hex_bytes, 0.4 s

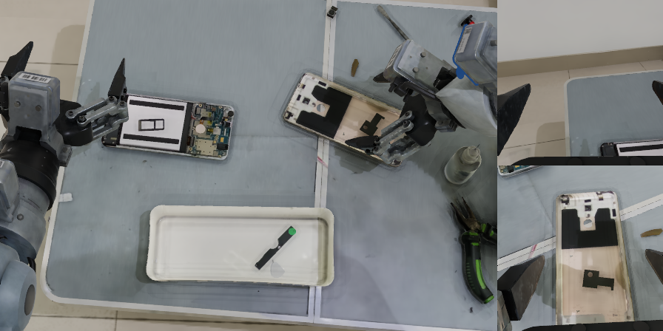R 146 837 371, -56 79 27, 42 -1 91, 89. L -174 748 401, 18 27 95, 98 0 -19, 101. Camera 872, 1 94 34, 100 -1 0

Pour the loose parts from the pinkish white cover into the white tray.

7FB80983A805809803222800800800800800800000
